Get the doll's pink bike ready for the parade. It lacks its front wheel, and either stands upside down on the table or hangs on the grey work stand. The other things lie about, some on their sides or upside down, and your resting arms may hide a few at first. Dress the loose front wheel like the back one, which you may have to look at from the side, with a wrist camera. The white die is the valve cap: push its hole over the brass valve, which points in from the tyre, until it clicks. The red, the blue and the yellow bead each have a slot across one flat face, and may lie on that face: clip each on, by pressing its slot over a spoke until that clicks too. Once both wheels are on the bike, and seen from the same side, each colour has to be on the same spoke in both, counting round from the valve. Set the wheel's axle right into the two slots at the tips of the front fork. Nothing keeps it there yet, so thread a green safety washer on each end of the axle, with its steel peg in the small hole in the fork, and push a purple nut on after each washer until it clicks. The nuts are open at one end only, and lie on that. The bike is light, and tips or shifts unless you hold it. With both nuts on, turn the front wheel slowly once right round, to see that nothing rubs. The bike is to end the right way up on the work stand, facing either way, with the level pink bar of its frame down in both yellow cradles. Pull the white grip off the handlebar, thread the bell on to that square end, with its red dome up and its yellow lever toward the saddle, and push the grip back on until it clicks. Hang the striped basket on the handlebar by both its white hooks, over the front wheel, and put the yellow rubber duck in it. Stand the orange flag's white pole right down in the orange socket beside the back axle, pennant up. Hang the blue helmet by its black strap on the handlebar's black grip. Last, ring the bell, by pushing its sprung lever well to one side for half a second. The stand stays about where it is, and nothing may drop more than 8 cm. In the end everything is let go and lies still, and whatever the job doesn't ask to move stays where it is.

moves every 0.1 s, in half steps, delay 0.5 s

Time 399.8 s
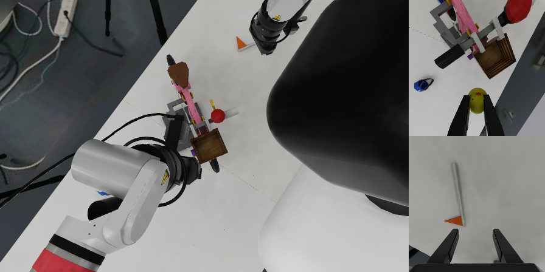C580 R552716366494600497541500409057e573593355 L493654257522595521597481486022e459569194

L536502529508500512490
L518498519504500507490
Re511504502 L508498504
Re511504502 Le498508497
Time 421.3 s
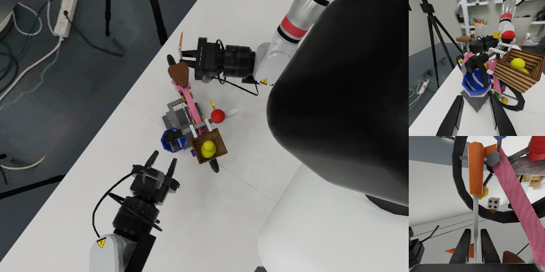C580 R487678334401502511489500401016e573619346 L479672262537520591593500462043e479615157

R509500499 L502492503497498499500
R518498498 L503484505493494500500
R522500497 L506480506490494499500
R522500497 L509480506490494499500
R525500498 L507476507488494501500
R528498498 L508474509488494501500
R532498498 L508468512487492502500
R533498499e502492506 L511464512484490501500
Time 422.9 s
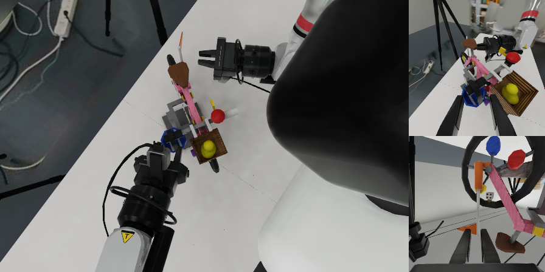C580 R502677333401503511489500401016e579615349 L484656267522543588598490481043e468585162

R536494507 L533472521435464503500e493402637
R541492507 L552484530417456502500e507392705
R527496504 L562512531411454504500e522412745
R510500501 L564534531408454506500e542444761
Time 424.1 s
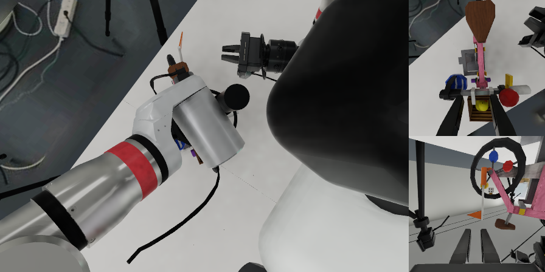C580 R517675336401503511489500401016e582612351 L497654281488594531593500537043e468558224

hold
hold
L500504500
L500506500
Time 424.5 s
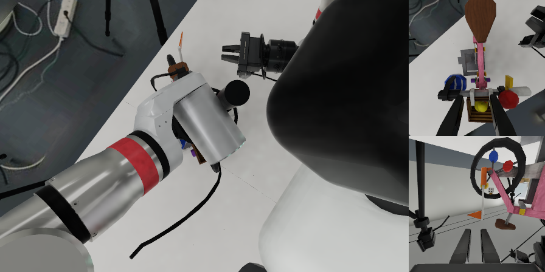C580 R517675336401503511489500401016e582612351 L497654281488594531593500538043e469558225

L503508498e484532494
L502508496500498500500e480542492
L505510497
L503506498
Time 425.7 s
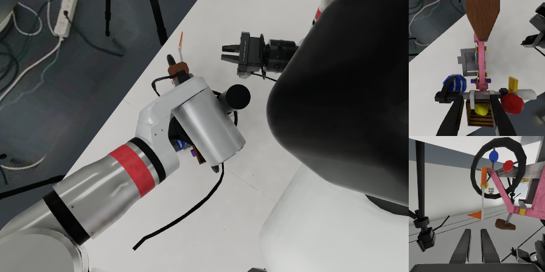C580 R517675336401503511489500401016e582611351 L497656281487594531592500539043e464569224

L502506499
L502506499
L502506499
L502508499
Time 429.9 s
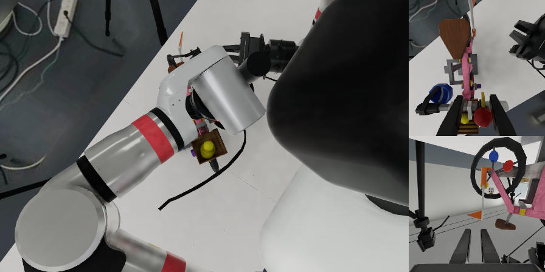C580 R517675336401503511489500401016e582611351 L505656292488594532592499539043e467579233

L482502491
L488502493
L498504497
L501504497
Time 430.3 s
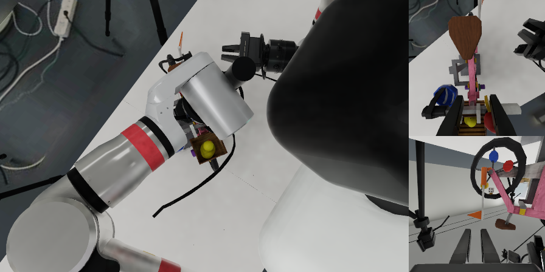C580 R517675336401503511489500401016e582611351 L500657291488594532592499539043e465579230

hold
hold
hold
hold
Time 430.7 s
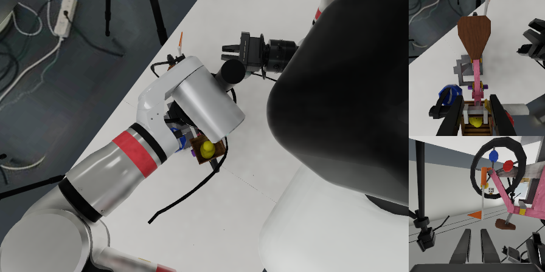C580 R517675336401503511489500401016e582611351 L497657290488594532592499539043e464579228

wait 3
L513500506
L527500511
L537486512
L537472512
L523444499501498502500
L509424484501496502500
L449434474504482502500
L401456467504468502500
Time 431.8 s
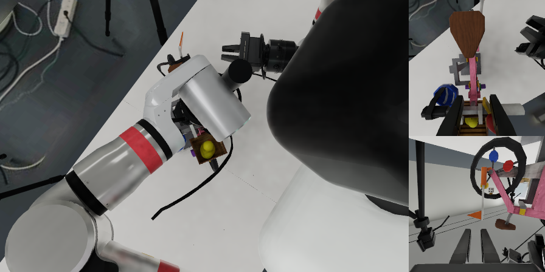C580 R517675336401503511489500401016e582611351 L502657290488594531592499539043e465578230

L379468456501460502500e466494410
L385468450500460500500e473498410
L391470441500460500500
L392468435500460500500
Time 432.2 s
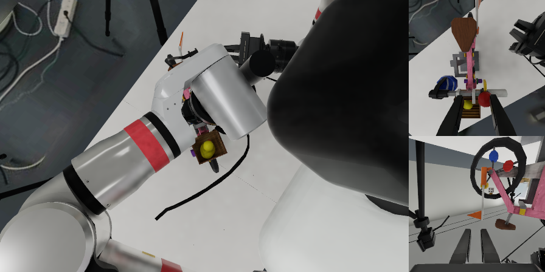C580 R517675336401503511489500401016e582611351 L502646287486594530590499544043e465574227

L404470432502462499500
L413470431503464501500
L438478447503474501500
L459482465502484499500
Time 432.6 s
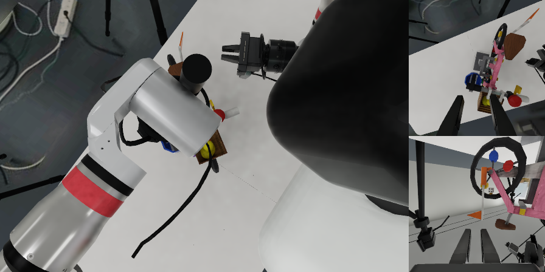C580 R517675336401503511489500401016e582611351 L477640276477594524574500568043e460571209

L483490485502492499500
L493494497
L499496503
L499496503
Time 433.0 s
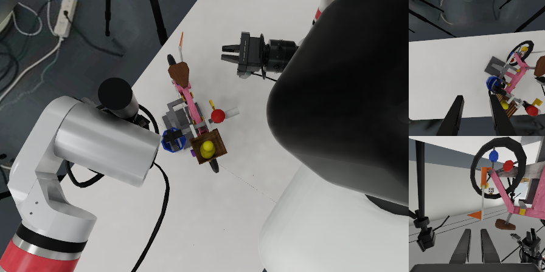C580 R517675336401503511489500401016e582611351 L460635262472594519555500583043e459568194

L499496503
hold
hold
hold
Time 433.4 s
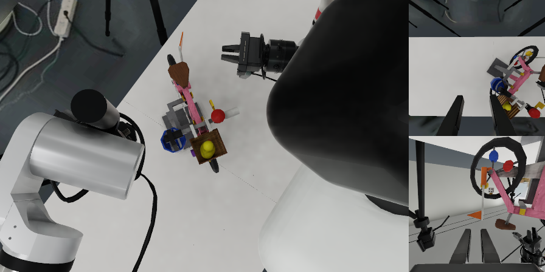C580 R517675336401503511489500401016e582611351 L458634260473594518552499585043e460567190

hold
hold
hold
hold
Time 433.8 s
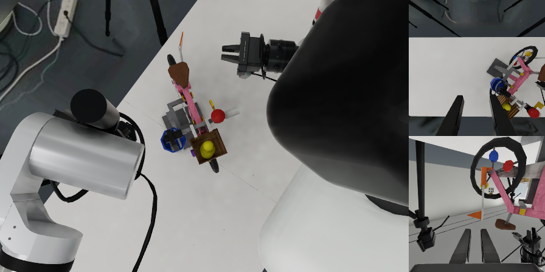C580 R517675336401503511489500401016e582611351 L458634260472594518552499585043e460567190

hold
hold
hold
hold
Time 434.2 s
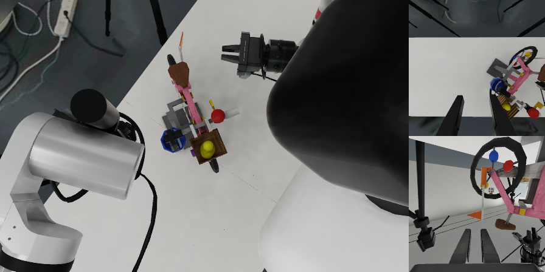C580 R517675336401503511489500401016e582611351 L458634260472594518552499585043e460567190

hold
hold
hold
hold
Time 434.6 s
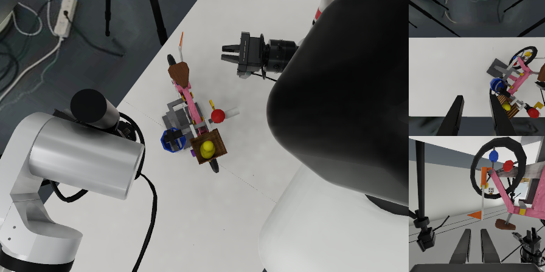C580 R517675336401503511489500401016e582611351 L458634260472594518552499585043e460567190

done
